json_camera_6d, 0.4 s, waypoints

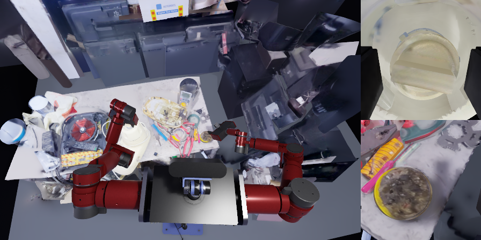R 233 63 1363, -42 -5 91, 74 -60 31, 73. L -329 25 1248, 1 38 92, 98 17 -8, 50. Camera 1392, 1 -46 -89
{"right": {"position": [0.233, 0.063, 1.363], "rotation": [-0.523, -0.802, -0.289, 0.740, -0.596, 0.312], "gripper": 0.073}, "left": {"position": [-0.329, 0.025, 1.248], "rotation": [0.184, -0.910, 0.373, 0.983, 0.168, -0.076], "gripper": 0.050}}

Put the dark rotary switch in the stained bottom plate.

{"right": {"position": [0.232, 0.063, 1.363], "rotation": [-0.525, -0.802, -0.285, 0.740, -0.596, 0.313], "gripper": 0.071}, "left": {"position": [-0.329, 0.014, 1.226], "rotation": [0.180, -0.910, 0.374, 0.984, 0.165, -0.074], "gripper": 0.048}}
